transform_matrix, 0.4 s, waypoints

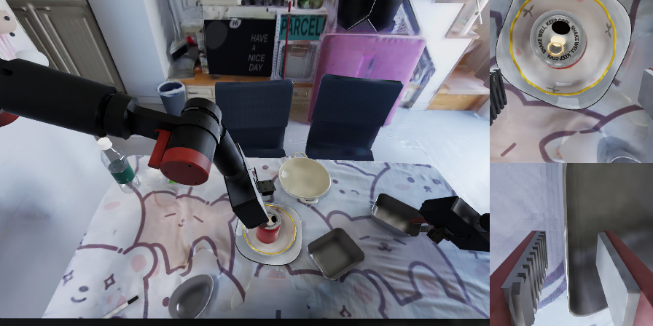R 421 -510 41, 42 15 -89, 57 73 39, 25. L 379 -29 204, 9 -30 -95, -97 -26 -1, 70. Base. Head 0 49. Camera 108 0 671, 66 0 -75, 0 -100 0
right matrix: -0.708 0.567 0.421 0.421 0.670 0.727 0.148 -0.510 -0.222 0.387 -0.895 0.041; gripper: 0.025
left matrix: 0.242 -0.966 0.085 0.379 -0.920 -0.257 -0.295 -0.029 0.307 -0.007 -0.952 0.204; gripper: 0.070
base: 0.000 0.000 0.000
head: 0.000 0.849

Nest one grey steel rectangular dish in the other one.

right matrix: -0.708 0.567 0.421 0.421 0.671 0.727 0.148 -0.510 -0.222 0.387 -0.895 0.040; gripper: 0.019
left matrix: 0.241 -0.967 0.085 0.379 -0.921 -0.256 -0.295 -0.030 0.307 -0.007 -0.952 0.204
